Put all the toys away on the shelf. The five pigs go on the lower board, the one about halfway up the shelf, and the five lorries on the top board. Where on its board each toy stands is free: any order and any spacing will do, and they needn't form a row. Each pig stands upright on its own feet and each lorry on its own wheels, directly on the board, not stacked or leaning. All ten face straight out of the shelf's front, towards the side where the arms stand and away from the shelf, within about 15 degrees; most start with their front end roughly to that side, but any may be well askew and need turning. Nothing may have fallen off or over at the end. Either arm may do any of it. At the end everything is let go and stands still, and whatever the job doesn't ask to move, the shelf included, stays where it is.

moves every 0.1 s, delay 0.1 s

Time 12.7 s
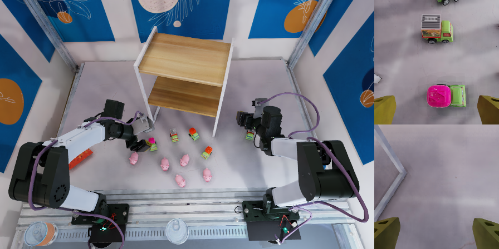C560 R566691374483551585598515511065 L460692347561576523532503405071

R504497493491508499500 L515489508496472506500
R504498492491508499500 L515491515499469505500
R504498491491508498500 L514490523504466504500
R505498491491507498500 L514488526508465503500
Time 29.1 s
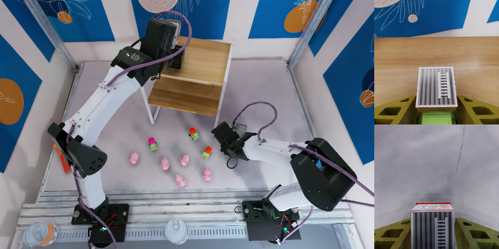C560 R549706342516587547595499469031 L489621391520552583597501476031

R500500499500500500534 L499499499501500500533
R500500499500500500519 L499500499500500501520
L499502498
L499502498
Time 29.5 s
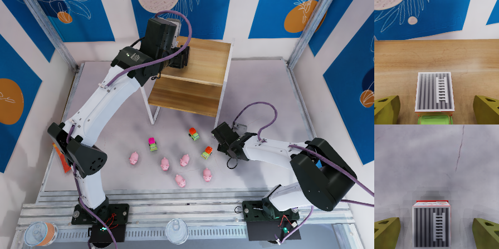C560 R549707342516587546595499469064 L489620391520551584597501476063

L499502498
R499493499 L497497490
R499487498 L494492483
R498474495 L491488472
R497461494 L487483461
R493457494 L484484452
R493461492502500501500 L486487448
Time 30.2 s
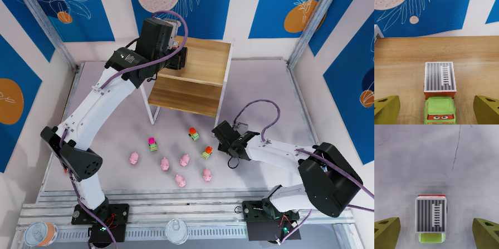C560 R548701341515587547595500470064 L487617386521551584597501475063

R495473489501499499500 L485495448
R497480489501499498500 L484501451498496501500
R492482491504497498500 L485511453497494501500
R487482493507496499500 L486516455496492501500
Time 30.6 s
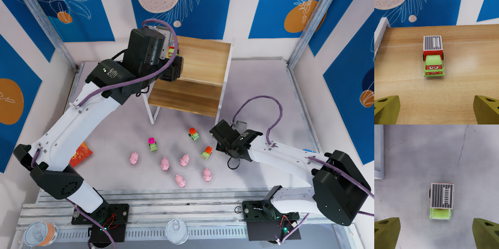C560 R545695337512587547597500474064 L485613371523550584596500473063

R480483493510493500500 L492525460494489501500
R477486494513492501500 L495532466493486502500
R475491493514491501500 L499540475492483502500
R474495493515490501500 L500546480492481503500
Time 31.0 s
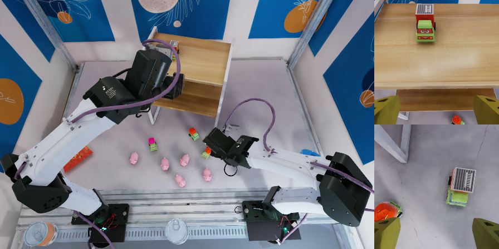C560 R538693333506585552599501486064 L486619359520553582597499477063

R473495495516490503500 L501547486492480503500
R471494497517491504500 L505552490492480504500
R471494497518491505500 L507557492492480505500
R470493497518490505500 L506558491492480506500
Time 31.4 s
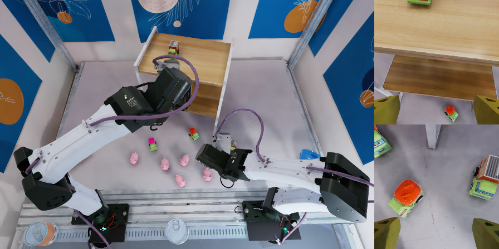C560 R530695328497580560600502502064 L490629354510558581599496490063

R471495495517490505500 L504555491494480506500
R471495495517490505500 L503552491495481506500
R471495494516490505500 L502551491496482506500
R471494493516490505500 L502550490496482506500
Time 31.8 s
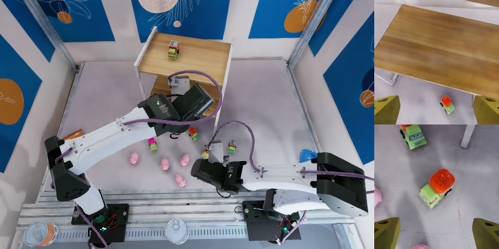C560 R522697323486572568599504516064 L496645352499564576600496505063

R471492491516489505500 L502549490497483506500
R472491490517489505500 L502548491498483507500
R473491489516490505500 L503544492499484506500
R474490489516490506500 L503541493500484505500
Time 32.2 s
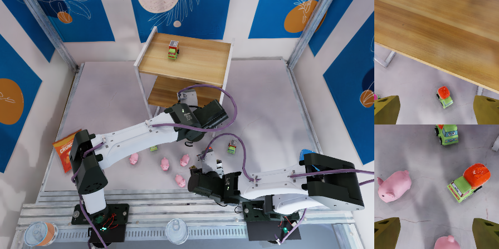C560 R514698317474565572595504531064 L501660351488569572598497518063

R475489489515490506500 L503540493500485505500
R476489489515491506500 L503539493500485505500
R476488489514491506500 L502540492500486506500
R476488489513491507500 L502541491500487507500
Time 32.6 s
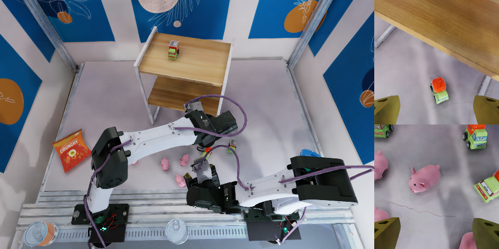C560 R507699312462557573590502544064 L506674350481571568595496531063

R478488489513492507500 L501542490500488507500
R479488490512493507500 L501540490500489507500
R483488494510495506500 L496528491500492507500
R486487496508497506500 L495524493500493507500
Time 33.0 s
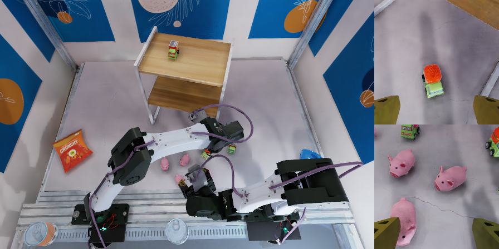C560 R502699307453550573584500554064 L511687349475572564591496541063

R488487496508497506500 L494521495499494507500
R489490495507497505500 L496522496499495507500
R491491495507498504500 L493524495498496509500
R492491497506499504500 L492522495497496509500
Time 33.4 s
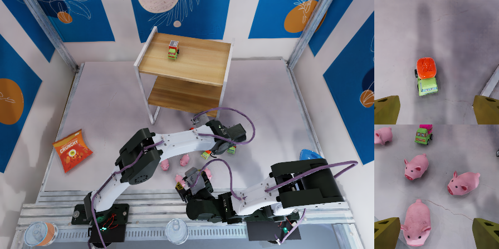C560 R499698305448546572581500559064 L513693350473572563589494545063

R493491498506499504500 L492518495498496508500
R494491499505500504500 L491515495498497508500
R495492499505500504500 L491515495498497508500
R495492498505500504500 L492515495498497508500
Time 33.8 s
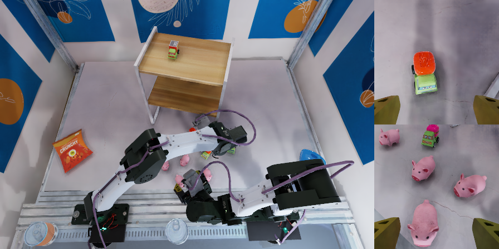C560 R497698304445544571579499561064 L514696350471573562588495547063

R495493498504500504500 L493516496498497507500
R496493499504500504500 L493515496498498507500
R497492501504501504500 L492512495498498507500
R498493501503501503500 L492509495498499507500
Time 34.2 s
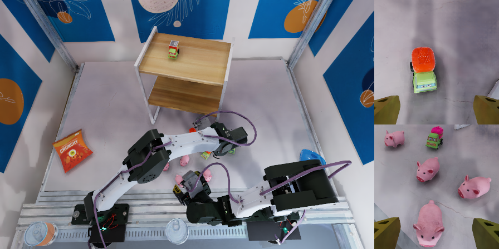C560 R496698303443542571578499563064 L514699350470573561587496548063

R498493501503502503500 L492508495499499507500
R498493501503502503500 L492508495499499507500
R498494501503502502500 L492508495499499507500
R498495501 L491506496499499506500
